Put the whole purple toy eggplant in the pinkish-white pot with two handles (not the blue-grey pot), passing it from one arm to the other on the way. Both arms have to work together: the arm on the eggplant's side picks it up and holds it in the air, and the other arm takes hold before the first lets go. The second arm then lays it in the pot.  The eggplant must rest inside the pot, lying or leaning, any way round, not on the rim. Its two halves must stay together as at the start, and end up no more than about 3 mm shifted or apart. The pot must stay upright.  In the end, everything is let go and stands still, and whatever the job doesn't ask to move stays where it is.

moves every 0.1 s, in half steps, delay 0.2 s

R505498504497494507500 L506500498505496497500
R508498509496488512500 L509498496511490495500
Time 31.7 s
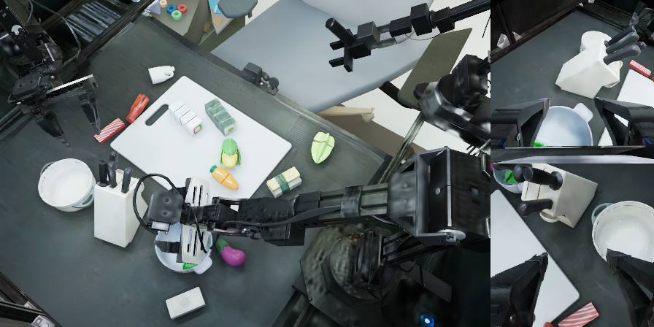C564 R415678348534568435406521473061 L457683305422561515493516402061

R520492516491472526500 L522498493525478491500
R531488521487462535500 L530494487534468487500
R540480524484454542500 L536492486542462484500
R544476523483450543500 L537492483544458483500
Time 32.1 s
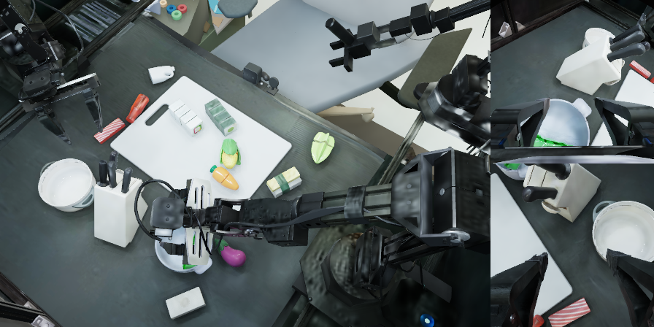C564 R416679351533570437408509462061 L459684305424564515502525403061

R546474522484450544500 L540494481544456483500
R545476521486450543500 L540496481543456481500
R547476519486450543500 L541498482540456481500
R547476519487450542500 L539500483540458481500
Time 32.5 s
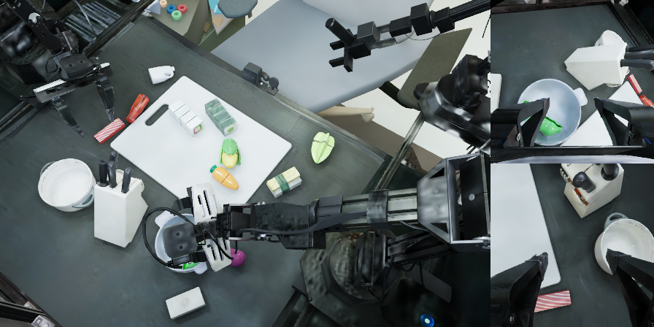C564 R422678356531574440427479435061 L466684303428568515529548417061

R548476518488450544500 L539502483537458480500
R548476518490450543500 L537502483540454481500
R550478517492450542500 L535502484538454482500
R550476517492450542500 L537506483537454480500
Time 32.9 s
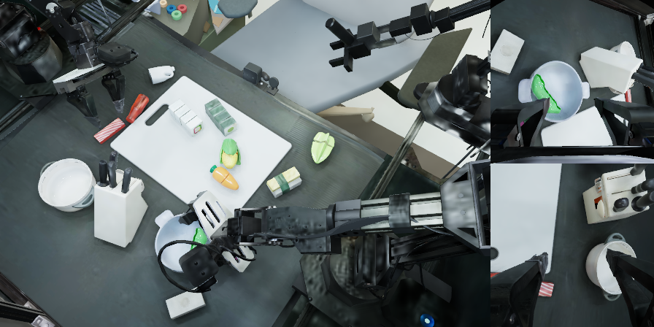C564 R428676360528578444457458420061 L473684301433573514552560439061

R550478517494450542500 L537508483537454480500
R552478516496450541500 L537510483536454478500
R552478513496448541500 L534512487535452477500
R549478513499448542500 L534514487535452477500
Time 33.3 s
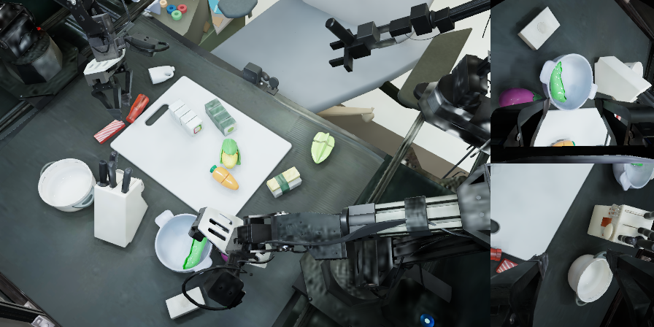C564 R435675364520584450506448415061 L480686298440578514575562476061

R551476512501446540500 L534516487534454475500
R551476512502448539500 L533518485533452473500
R553478511504446536500 L533520488533450473500
R553478511506446534500 L531522489530452473500
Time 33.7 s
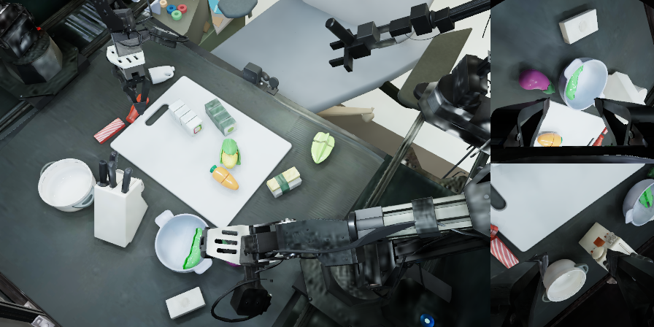C564 R442673367511589455550456425061 L486688296447584515585551512061

R555476507508444533500 L529522490529452471500
R553478508511444534500 L529524490529450468500
R555476507513444530500 L528526491528452467500
R552478506514444529500 L525526491527452468500
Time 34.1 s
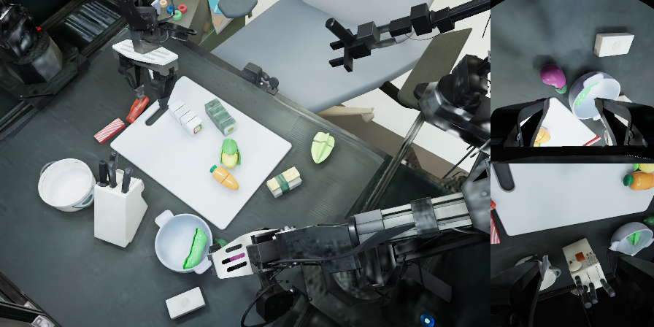C564 R450672368503592462583477449061 L491692294457589516583532545061

R547478502512452521500 L519520492523458473500
R540478502511460517500 L514518493519466475500
R530480502508474509500 L507510496513476484500
R522480500505484504500 L501504497509482489500
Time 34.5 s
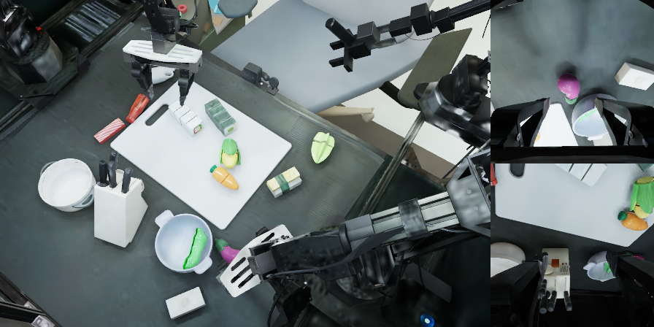C564 R458672369495595470598498479061 L496697293469593520572509569061

R515480497502492499500 L496498498506488494500
R509480496 L493496497503492498500
R507478496 L492494496
R506480498498500494500 L492494496
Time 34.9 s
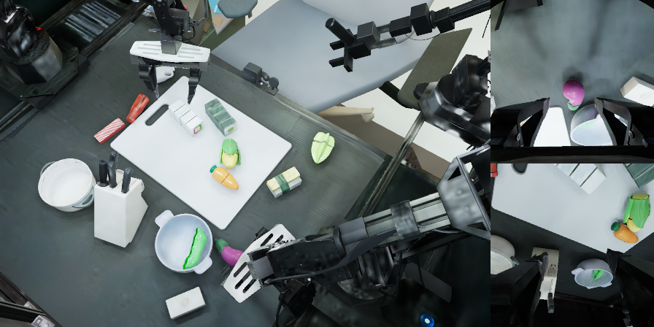C564 R460672369493596473599504490061 L498698293474594522566501575061

R505480497498500494500 L491494497
R505480497498500494500 L491494497
R505480497 L491494497
R505480497 L492494498
R503482498 L492496498
R505480497 L491494497
R503482498 L492494498
R506480498 L491494497
R503480498 L491494497
R503480498 L491494497
R503480498 L485512503
R503480498 L483528507
R505480497 L485534510
R505480497 L492534513
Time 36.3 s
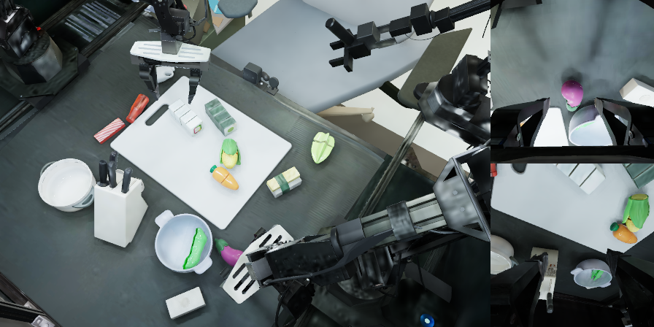C564 R461672369493596473599504490061 L496700292473594521565501576061

R503480498 L493530512
R504482499 L498528511
R505480497 L501524512
R503480498 L503518508
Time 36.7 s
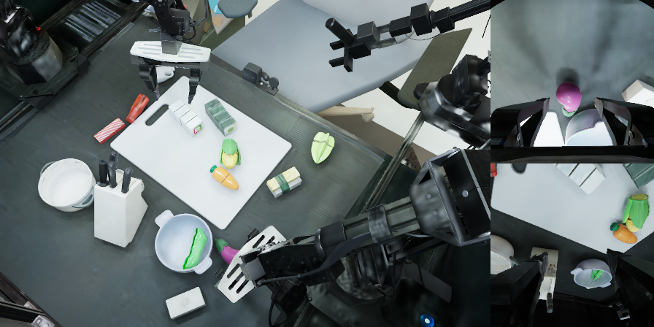C564 R461672369493596473599504490061 L494705294472594521564502577061

R503480498 L503516508
R504480499 L503518508
R503480498 L501518509
R503480498 L503514508
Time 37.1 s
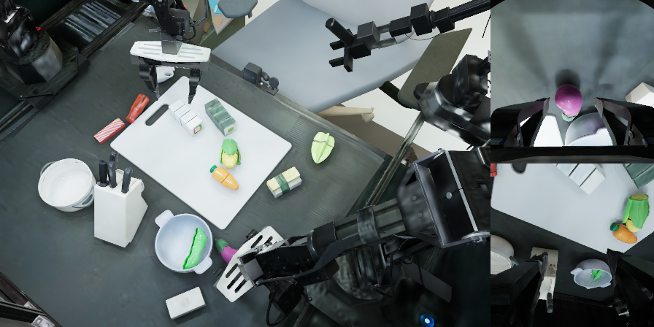C564 R461672369493596473599504490061 L493708294472594521564502577061

R503480498 L504508507501498497460
R503480498 L503504505501498497460
R503482498 L506504506502500496460
R504480499 L508504504502500496467
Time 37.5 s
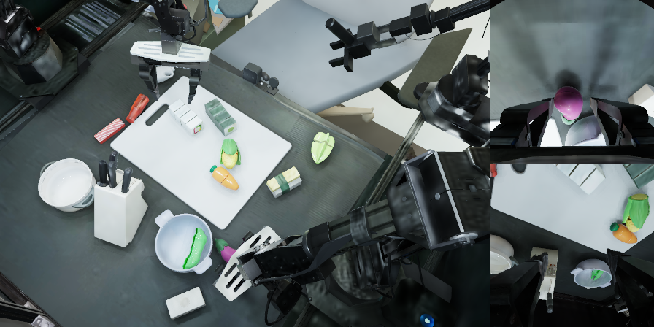C564 R461672369493596473599504490061 L492709295472594521564502577041

R503480498 L505504504502498496468
R503482498 L507504503502500496468
R503482498 L505504504
R503484498 L505504504
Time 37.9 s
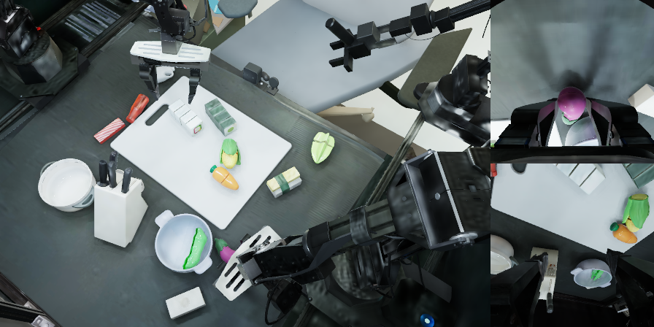C564 R461672369493596473599504490061 L492709295472594521564502577033

R503488498 L507504503
R501488497 L504502502
R502488499 L507504503
R501488497 L507504503
R501490497 L507504503
R501488497 L507504503
R499490498 L507504503
R502488499 L505504504
R502490499 L505504504
R501490497 L507504503
R501490497 L507504503
R502488499 L509486506
R501488497 L513470508
R502488499 L518428517502506499490
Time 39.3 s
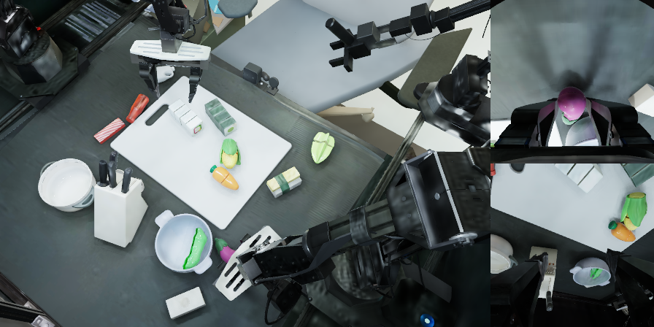C564 R461671369494596473599503490061 L493709295472594521564502577033

R501490497 L521394524501512502490
R501490497 L504380550499526503490
R502490499 L486382572499536503490
R501490497 L458416600498544501490
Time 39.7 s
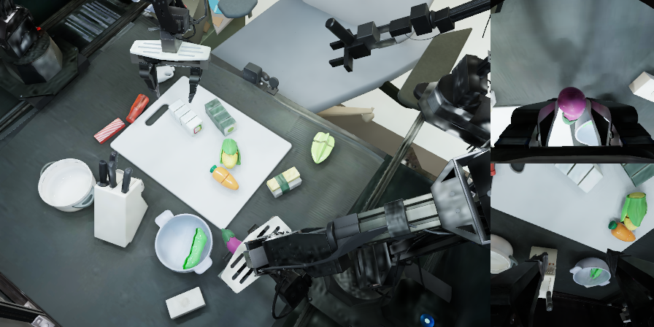C564 R461671369494596473599503490061 L496697298475594523567500574033

R502490499 L437444614500544500490
R502488499 L423470623500542500490
R502490499 L416480623501540502490
R501490497 L413486625501540502490
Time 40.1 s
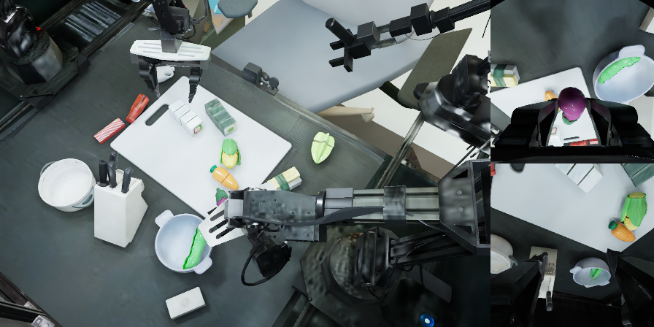C564 R461671369494596473599503490061 L490685315481594528584501554033

R501490497 L413486625502542503490
R502490499 L416484626504542502490
R499490498 L418482622504540502490
R501490497 L427482606504534502490
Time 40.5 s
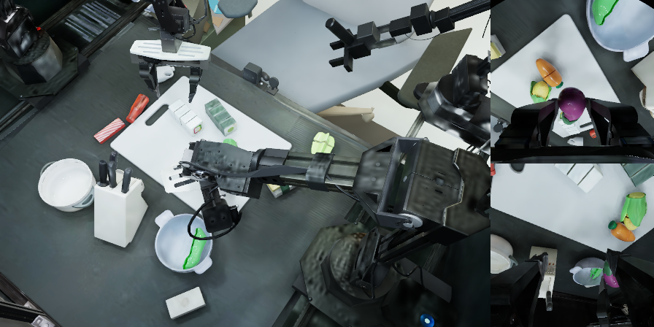C564 R461671369494596473599503490061 L477684333488594531594501534033

R502490499 L438482592502528503490
R499490498 L458480567502520503490
R500490500 L471480546502514503490
R501490497 L482478527502508503490
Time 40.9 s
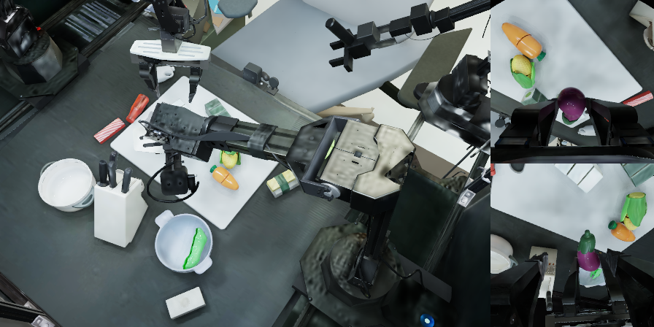C564 R461671369494596473599503490061 L464684353496594533599501512033

R501490497 L489480517
R499490498 L492478510
R499490498 L494478509
R502490499 L496480508
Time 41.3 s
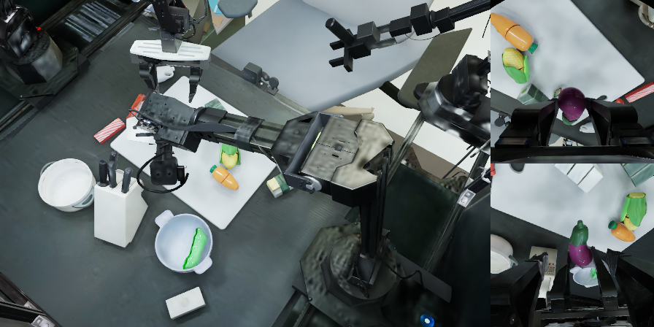C564 R461671369494596473599503490061 L461684356497594533600500507033

R501488497 L496480508
R499490498 L496478508
R499490498 L496480508
R501488497 L496480508
R502488499 L497480509
R502488499 L497480509
R502490499 L497480509
R501490497 L496482508
R502490499 L496480508
R501490497 L497480509
R501490497 L496480508
R501514487 L496480508
R502534477 L497482507
R498546475 L497482507
R492552474 L497482507
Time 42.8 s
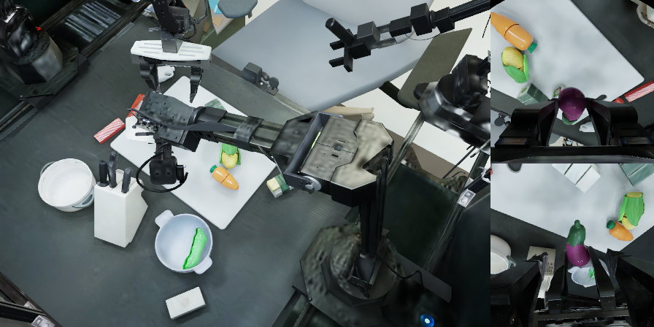C564 R462671369496596472600502490061 L461684356497594533600500507033

R491548479 L497482507
R493542483 L497484507
R492534484 L499486506
R491532487 L498488504
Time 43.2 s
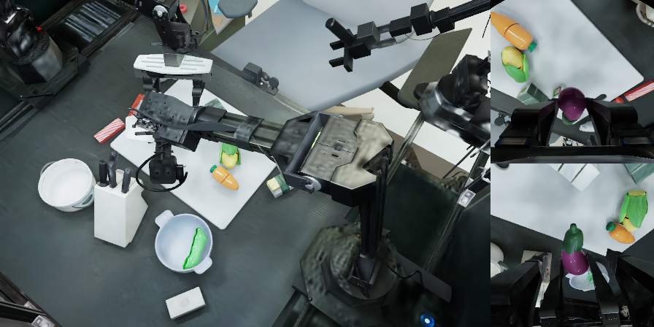C564 R463677365497596472600500490061 L461683356497594533600501507033

R489524491 L497490502
R489524491 L499490503
R491526489 L501490502
R491528489 L501492502
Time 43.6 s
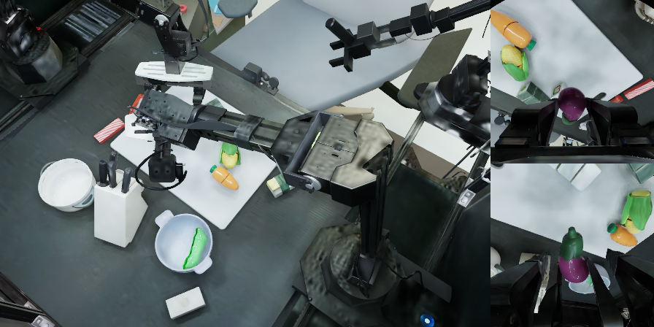C564 R463680364498596472600500490061 L461683357497594534600501507033

R489526488 L500494500
R489518491502502503460 L500494500
R491516497502500503460 L500494500
R492514498502500503460 L500494500
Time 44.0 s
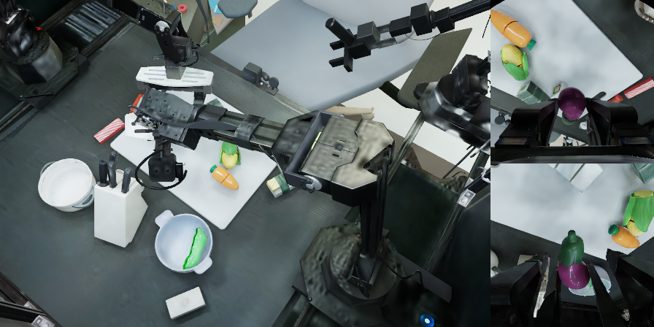C564 R463683363497596472600500490055 L461683357497594534600501506033

R495510496501500502471 L496494501
R495512496501500502473 L494494499
R496510498501500502473 L493494500
R496510498499500503473 L494494499
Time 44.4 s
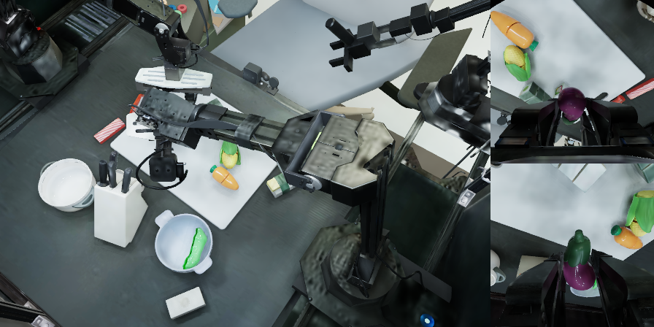C564 R462683362497596473599501490028 L462683357498594533600500506033

R496510498 L496494501
R496510498 L494494499
R495512496 L493494500
R495510496 L494494502
R495510496 L494494499
R497510495 L494494499
R495510496 L494494499
R497510495 L493492500
R497512495 L494494499
R495512496 L494492499
R494512494 L494494499
R495512496 L496494501
R495512496 L494494499
R495512496 L496494501
R498508497 L494494499
R495510496 L493492500
R495512496 L496494501
R498510497 L494494499
R497508495 L494494499
R495512496 L497496499
R495512496 L496496498
R495510496 L496494501
R495512496 L497494499
R495512496 L497494499503498501522
R496512498 L496494501503498501522
R499508498 L496494501503498501518
L498498497
L498500494
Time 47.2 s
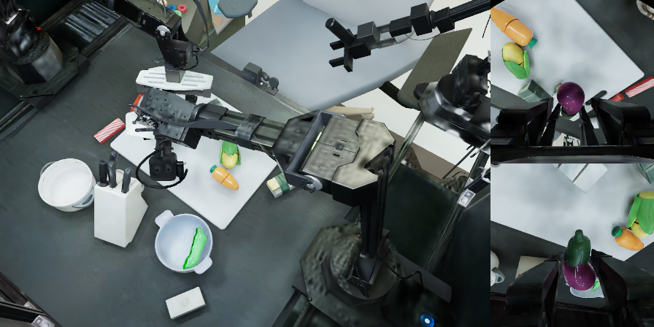C564 R462684362496596472600501490028 L461682358497594534600501506052

L498500494
L499500496
R491498516 L501490487498500501508
R488498532 L501480480498500501508
R446492545506500498490 L510460457500500500505
R409482551511498495490 L517446438
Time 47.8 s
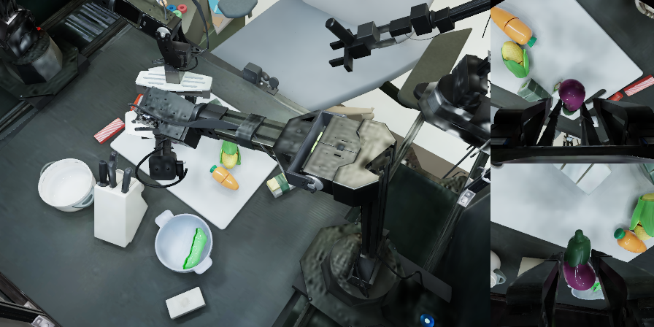C564 R461686363494596473599503490028 L461681358496594535600502506058

R380482525513498494490 L540456423
R362486496514500496490 L562476420497496495500
R359490464516504494490 L568490433497498495500
R360494449517504496490 L564500445496500493500
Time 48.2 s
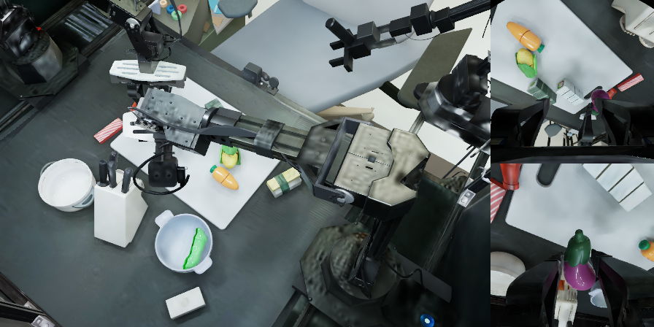C564 R448685369495597478600503492028 L463672351494593536600504506060

R369500433517504496490 L547510459496500493500
R378502425517504496490 L534516468496498493500
R391506412516504494490 L521516477497498495500
R402508407515504497490 L511518483497498495500
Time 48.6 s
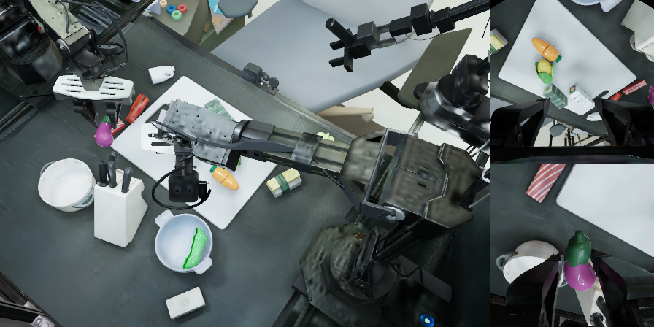C564 R423683360496599487600503492028 L473668342494593536600504506060

R424510411513504498490 L508520487497500492500
R447510417512502497490 L506518487497500492500
R473510441508500497490 L507518488497498492500
R487512458 L505520489497498492500
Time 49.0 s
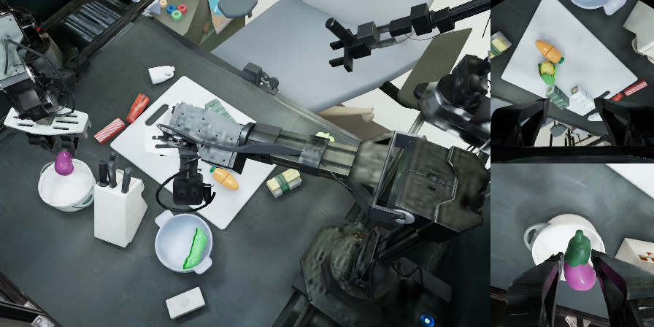C564 R403685343497600497599502490028 L475667341494593536600505506060

R500506478 L505520489496498493500
R506500487 L505518489497498495500
R506498491 L505518489497498495500
R504496492 L505520489497498492500
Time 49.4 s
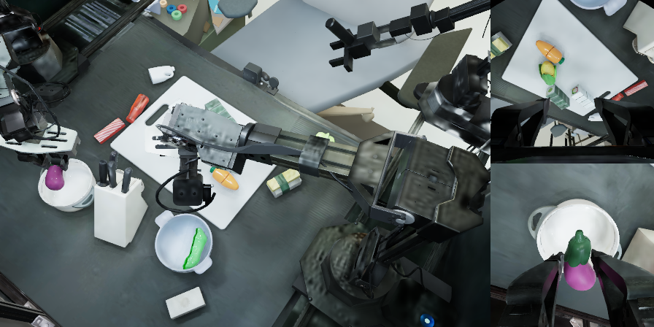C564 R400688337498600501599502490028 L475667341494593536600504506060

R504496492 L508520490497498492500
R506498494 L508520490497498492500
R506496494 L505518489497498492500
R504496492 L505520489496498493500
R504496492 L504520488496498493500
R504496495 L505518489496498493500
R506496494 L505520489496498493500
R504498495 L503518491498498494500
R504496492 L506520491497498492500
R506496494 L506520491497498492500
R504498495 L505518489496498493500
R504498495 L506518491497498495500
R504526495 L505520489496498493500
R504552495 L505520489497498492500
R502570499 L506518491497500492500
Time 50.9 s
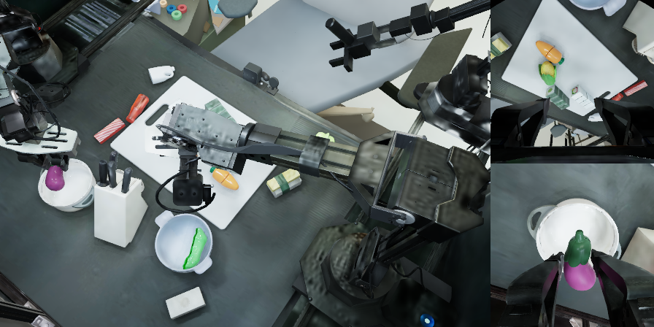C564 R400688337498600500599502490028 L475667341494593536600505506060

R499568503 L506520491497498492500
R501558504 L505520489496498493500
R499544506 L505520489496498493500
R499536506 L506518491497498495500
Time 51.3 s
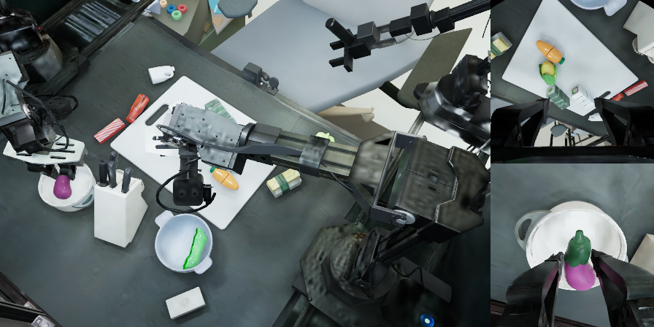C564 R400698336498600499599501490028 L475667341494593536600504506060

R501530504 L505518489498498494500
R501528504 L505518489497498492500
R501524504 L506518491497498492500
R502520506 L506518491497498492500
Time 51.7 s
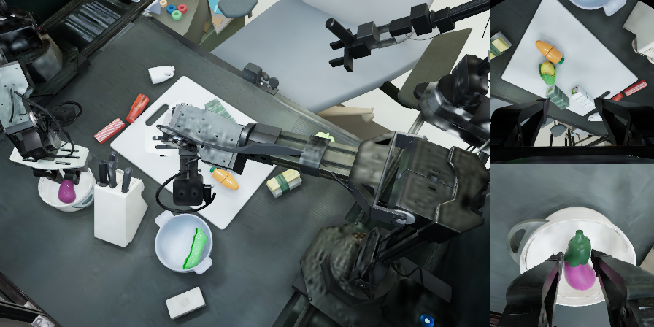C564 R400703336499600499599501490028 L475667341494593536600505506060

R500518507 L505518489496498493500
R501520504 L505518489496498493500
R500522507 L503520491497498495500
R500516507 L504520492498498494500
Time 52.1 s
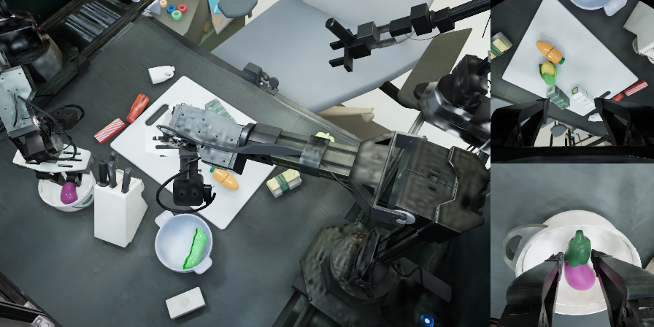C564 R400706336499600499599501490028 L475667341494593536600504506060

R501510504 L506520491497498492500
R498512508 L508520490497498492500
R500510507 L505520489496498493500
R498510508 L505518489496498493500
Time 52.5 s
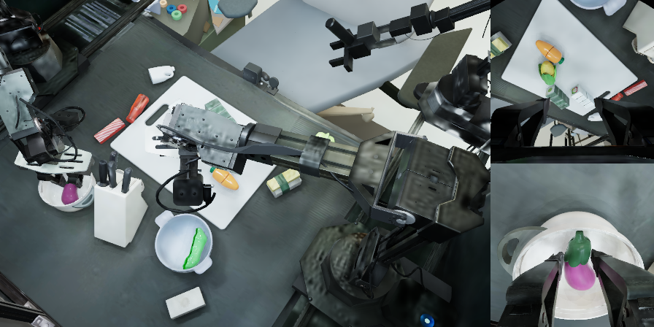C564 R400707335499600499599501490028 L475667341494593536600505506060

R497510507 L505520489496498493500
R500510507 L505518489496500493500
R498510508 L506518491497500492500
R498510508 L506518491497498492500
R498510508 L504520492498498494500
R500510507 L503520491497498495500
R500510507 L503518491497498495500
R498510508 L505520489496498493500
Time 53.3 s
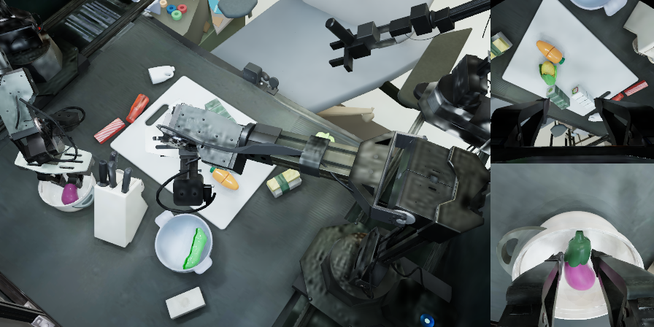C564 R400707335499600499599501490028 L475667341494593536600504506060

R497510507 L507520488497498492500
R498510508 L506520491497500492500
R500508507504500499514 L506520491497498492500
R498510508504500499513 L505518489496498493500
R500510507504500499510 L505520489496498493500
R496506505 L506518491497500492500
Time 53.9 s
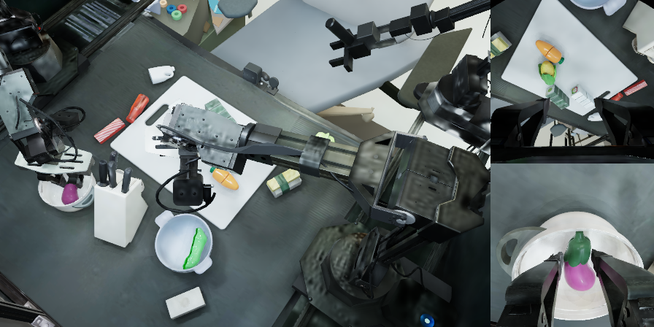C564 R400707335499600499599501490033 L475667341493593536600505506060

R499506506 L505520489497498492500
R498504504 L506520491497498492500
R499486506 L503520491496498493500
R499468506 L504520488496498493500
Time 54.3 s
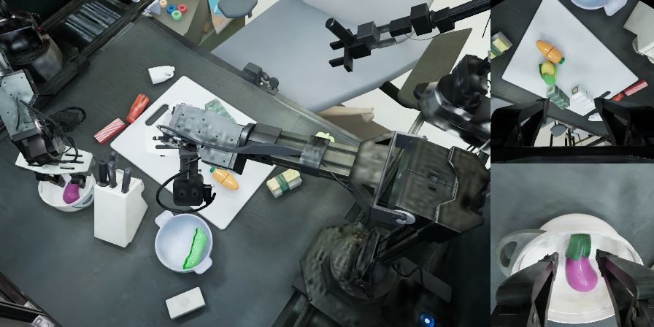C564 R400708336499600500599501490038 L475667341494593536600504506060

R498422508 L505520489496498493500
R498384508 L506518491498498494500
R488384525 L505520489496498493500
R480404542 L503518491497498492500
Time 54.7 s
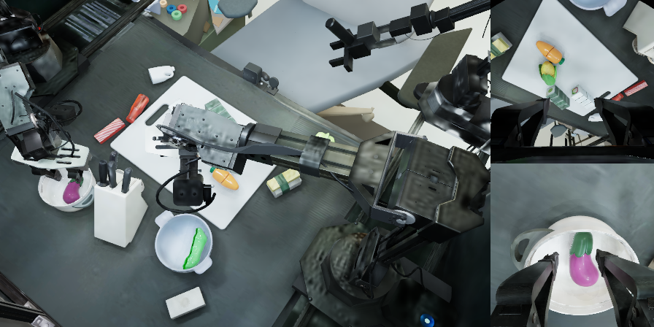C564 R399704338498600502599502490038 L475667341494593536600504506060

R483438540497500499523 L505520489496498493500
R484464534500500500523 L506520491497498492500
R492484520500500500513 L503518491497498495500
R495492511 L505520489497498492500
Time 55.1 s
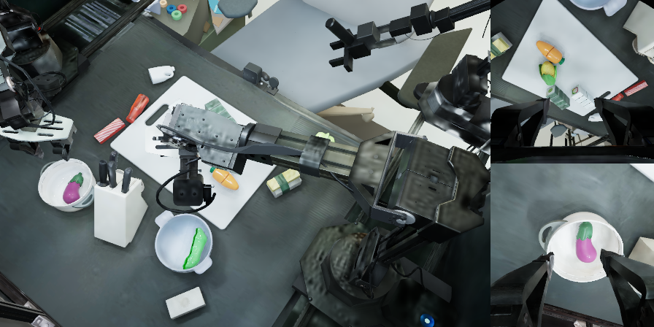C564 R397686343499600500599501490054 L475667341494593536600504506060

R499498506 L505518489496498493500
R501500504 L504518492497498492500
R498500504 L505518489497498495500
R501500504 L504520492497498492500
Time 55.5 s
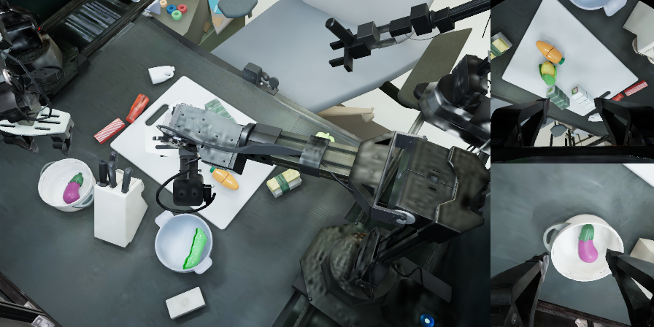C564 R396685345499600500599501490060 L475667341494593536600504506060

L504518492496498493500
R501498504 L505518489497498492500
L504520492497500492500
L506518491497498495500
L503518491497498495500
L503518491497498495500
L506520491497500492500
L506520491497500492500
L506520491497498492500
L505520489496498493500
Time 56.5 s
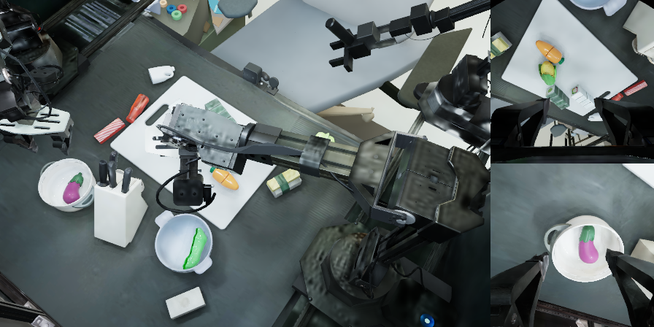C564 R396685345499600500599501490060 L475667341494593536600504506060

L505520489496498493500
L505518489496498493500
L506520491497498492500
L503518491497498492500
L503518491497498492500
L505518489496498493500
L503520491496498493500
L502518492497498495500
L503520491497498495500
L505518489498498494500
L506518491497498492500
